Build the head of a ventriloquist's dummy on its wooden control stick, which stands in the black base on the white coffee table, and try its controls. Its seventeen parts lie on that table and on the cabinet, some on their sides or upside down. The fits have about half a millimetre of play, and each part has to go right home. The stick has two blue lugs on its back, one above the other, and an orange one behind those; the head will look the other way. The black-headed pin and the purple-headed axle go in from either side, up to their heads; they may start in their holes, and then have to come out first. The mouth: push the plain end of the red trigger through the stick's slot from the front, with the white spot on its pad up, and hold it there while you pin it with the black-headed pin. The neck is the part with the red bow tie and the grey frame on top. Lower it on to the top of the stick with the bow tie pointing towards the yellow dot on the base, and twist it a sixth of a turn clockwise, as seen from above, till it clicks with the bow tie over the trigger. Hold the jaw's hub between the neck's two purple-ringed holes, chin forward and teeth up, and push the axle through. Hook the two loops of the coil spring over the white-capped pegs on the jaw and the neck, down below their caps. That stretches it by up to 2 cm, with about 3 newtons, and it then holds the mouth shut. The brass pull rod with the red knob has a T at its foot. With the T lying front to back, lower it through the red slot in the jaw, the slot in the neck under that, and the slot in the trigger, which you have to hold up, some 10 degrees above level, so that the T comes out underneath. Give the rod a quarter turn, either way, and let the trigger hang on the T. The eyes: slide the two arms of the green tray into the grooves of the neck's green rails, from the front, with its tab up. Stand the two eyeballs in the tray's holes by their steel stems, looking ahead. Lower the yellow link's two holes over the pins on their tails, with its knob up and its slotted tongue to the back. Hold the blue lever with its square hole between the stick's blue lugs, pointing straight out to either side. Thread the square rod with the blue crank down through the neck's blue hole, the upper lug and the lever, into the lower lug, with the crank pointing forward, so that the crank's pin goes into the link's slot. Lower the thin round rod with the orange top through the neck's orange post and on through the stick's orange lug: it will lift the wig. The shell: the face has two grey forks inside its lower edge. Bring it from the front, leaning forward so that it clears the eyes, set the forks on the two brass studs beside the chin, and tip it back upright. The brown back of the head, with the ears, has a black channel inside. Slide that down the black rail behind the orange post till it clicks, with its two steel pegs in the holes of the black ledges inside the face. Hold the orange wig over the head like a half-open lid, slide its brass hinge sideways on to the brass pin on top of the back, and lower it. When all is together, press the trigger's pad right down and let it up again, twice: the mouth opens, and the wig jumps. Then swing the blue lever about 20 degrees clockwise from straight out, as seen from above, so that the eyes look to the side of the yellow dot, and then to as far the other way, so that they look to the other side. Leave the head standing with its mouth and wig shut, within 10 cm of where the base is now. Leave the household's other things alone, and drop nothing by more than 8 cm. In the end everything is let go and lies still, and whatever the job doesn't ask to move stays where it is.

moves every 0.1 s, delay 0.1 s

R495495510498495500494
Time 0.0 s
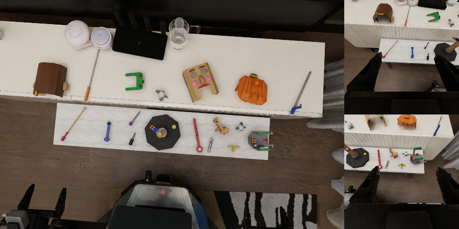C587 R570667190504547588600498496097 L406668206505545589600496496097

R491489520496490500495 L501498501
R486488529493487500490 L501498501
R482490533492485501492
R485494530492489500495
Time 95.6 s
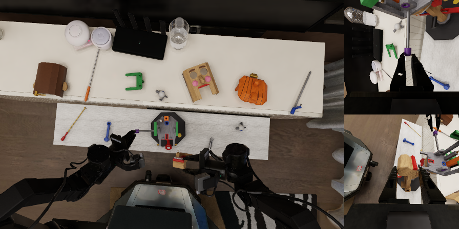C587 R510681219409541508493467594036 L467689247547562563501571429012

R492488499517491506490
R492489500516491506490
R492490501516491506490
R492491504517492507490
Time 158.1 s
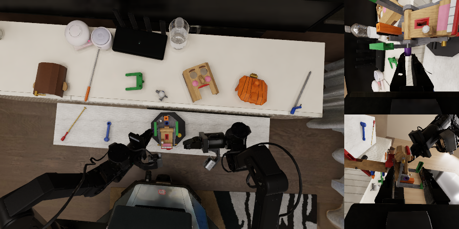C587 R510690235400499494502402482044 L483688248550559563501572431012

L510500501
L500500500500500500490
L500500500
L500500499
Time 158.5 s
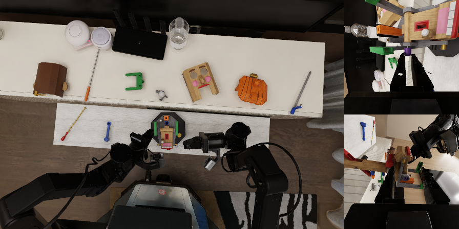C587 R510690235400499494502402482044 L484688248550560563501572431012

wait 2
L499499501
L497498502501501498490
L501499501
L504499501
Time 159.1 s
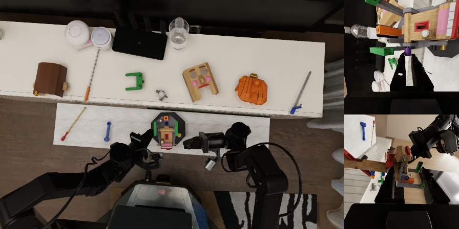C587 R510690235400499494502402482044 L484688248551559562501572431012

L506499500
L507499500
L509499500
L500500500500500500490
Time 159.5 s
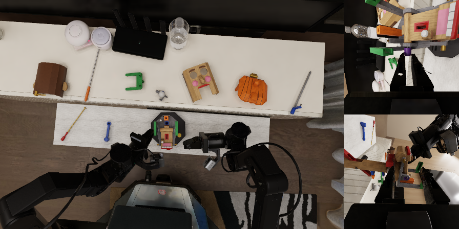C587 R510690235400499494502402482044 L484688248550559563501572431012

L500500500
hold
L502499500
L501500500500500500514
L500500500500500500510
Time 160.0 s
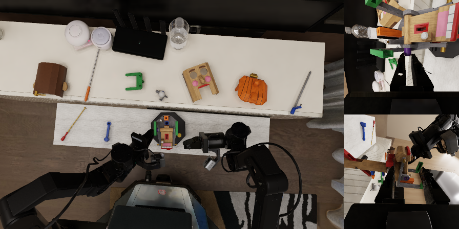C587 R510690235400499494502402482044 L485688248550559563501572431013

L500500500500500500507
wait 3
L497496494
L494492488499501500500
L490486481
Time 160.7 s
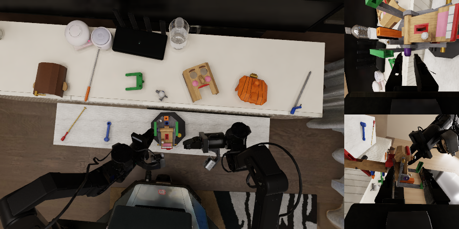C587 R510690235400499494502402482044 L485688247551559563501572431021

L485479480
L489486486
L495494494
L498500499
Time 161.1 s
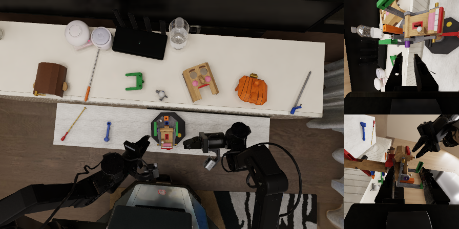C587 R510690235400499494502402482044 L481681242552558563502573431021

hold
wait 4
R499506509497504497500
R497512518496508495500
R496520524494511491500
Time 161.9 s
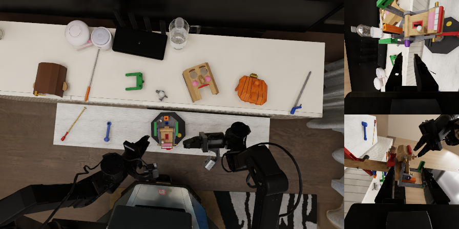C587 R510691237400501497500401485044 L480682242552559562502572431021

R496527525492511489500
R497531522490511487500
R499533521490510486500
R501534517490509485494
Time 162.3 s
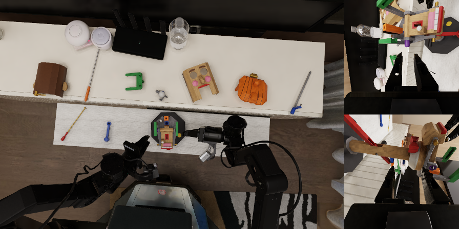C587 R510702246402518512482402497044 L480682242552559562502572431021

R502534515491508484494
R505533510491507484495
R506533508490506483500
R508532504491504482500
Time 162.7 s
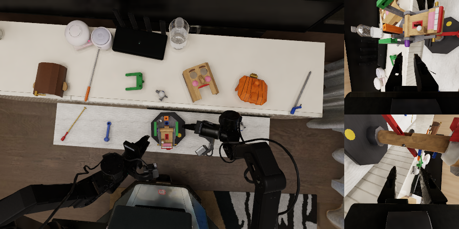C587 R513715251411541519461409513038 L480682242552559562502572431021

R509530502491503482500
R511528498491502482500
R512526496491501482500
R514524494491500482494
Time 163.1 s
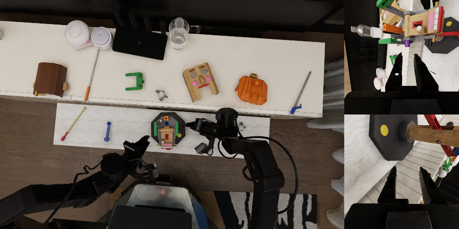C587 R519728251428567516438427527038 L480682242552559562502572431021

R515522492491499482494
R517519490491497482494
R518516488491496482500
R519513487491496483500
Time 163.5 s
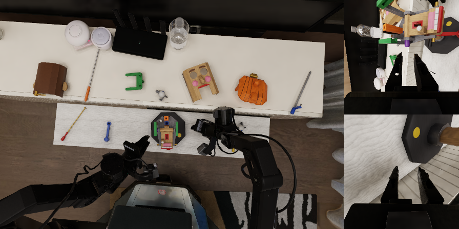C587 R525735247445583506422446533031 L480682242552559562502572431021

R520510487491495483500
R521506486491494483500
R521503485491493483500
R512501491495495490500
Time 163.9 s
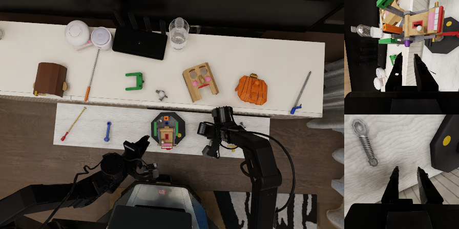C587 R535739241466594491410471532030 L480682242552559562502572431021

R510498494496496492500
R513497493495495490500
R513496492495495490500
R507497496497496494500
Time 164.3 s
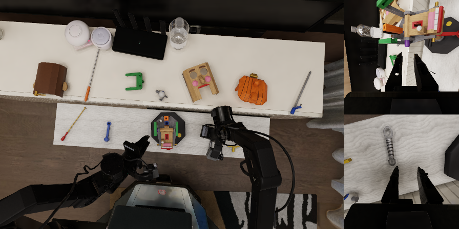C587 R540738238480596482405486528030 L480682242552559562502572431021

R510492495496495493500
R515486495495494491500
R510489497497496494500
R502494502
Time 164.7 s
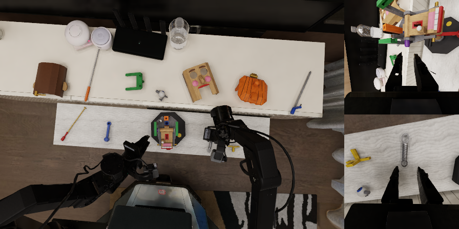C587 R546735234492596474402498522030 L480682242552559562502572431021

R499498503
R499499502
R499499502
hold
hold
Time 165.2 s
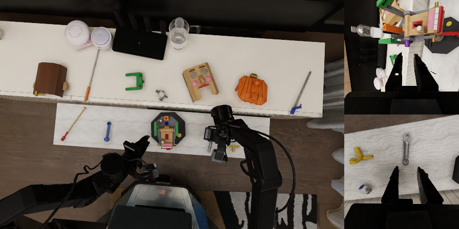C587 R545735235492596474402498522030 L480682242552559562502572431021

hold
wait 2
R499498501501504499500
R498497503502508498500
R496496505504513497500
